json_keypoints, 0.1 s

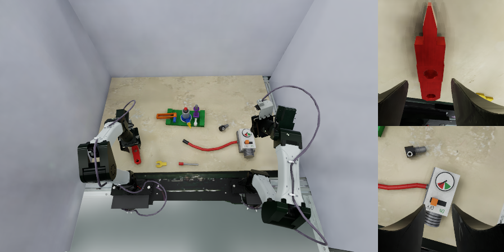R 234 -309 215, 70 21 -69, 32 -95 3, 35. L 204 314 45, 8 0 -100, 30 -95 3, 59. Camera -163 8 966, 48 0 -88, -1 -100 -1
{"right": {"points": [150.3, -334.6, 297.3, 225.1, -283.5, 214.0, 242.5, -335.3, 215.8]}, "left": {"points": [194.6, 314.6, 165.0, 216.0, 277.0, 46.4, 192.4, 351.9, 44.4]}}

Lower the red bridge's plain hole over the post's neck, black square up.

{"right": {"points": [159.3, -334.9, 301.1, 231.7, -280.6, 217.6, 250.3, -332.6, 218.1]}, "left": {"points": [199.5, 314.5, 156.4, 217.7, 276.8, 37.2, 194.0, 352.1, 35.9]}}
